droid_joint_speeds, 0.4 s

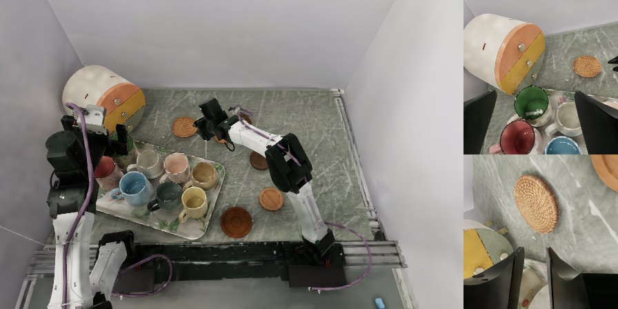R joints 40 131 104 -18 10 91, 467 91 89, 64 31 -70, -56 -44 -70, 25. L joints 8 41 53 -21 11 12, 283 320 332, 99 -5 -15, -8 -98 -16, 92. Camera -177 5 958, 51 -4 -86, -2 -100 4

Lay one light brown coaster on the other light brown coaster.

[-0.12, 0.12, 0.48, -0.66, 0.10, -0.60, 0.73, 0.00, 0.00, 0.00, 0.00, 0.00, 0.00, 0.00]
